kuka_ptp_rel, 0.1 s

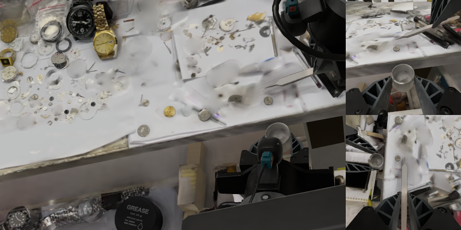R joints -2 -61 -34 -82 55 25 33, 420 -37 40, 0 34 -94, 100 -1 0, 8. L joints 86 -57 -23 -104 -45 6 54, 351 32 -20, 81 -14 -57, -17 -99 -1, 32. Camera 3 1 854, 43 17 -89, -13 -96 -25

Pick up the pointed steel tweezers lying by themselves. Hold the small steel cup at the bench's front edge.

R: PTP_REL {A1 -0.02, A2 -0.03, A3 0.01, A4 -0.01, A5 0.01, A6 0.05, A7 -0.01}
R: GRIP(0.0)
L: PTP_REL {A1 0.00, A2 0.10, A3 -0.04, A4 0.00, A5 -0.06, A6 -0.04, A7 -0.05}
L: GRIP(19.6)
